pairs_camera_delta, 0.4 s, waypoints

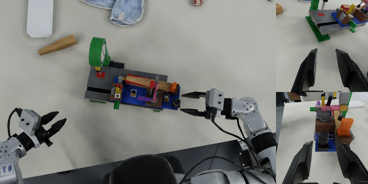R 138 32 838, -96 -8 28, 16 -95 25, 35. L -229 74 824, 64 -51 58, 76 51 -39, 30. Camera 926, 0 -26 -97

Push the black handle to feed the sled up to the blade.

R: position x=-16 y=+1 z=+6 rotation rx=-0.4 ry=+0.3 rz=-0.3 grip=+1 | L: position x=+0 y=+0 z=+0 grip=+1
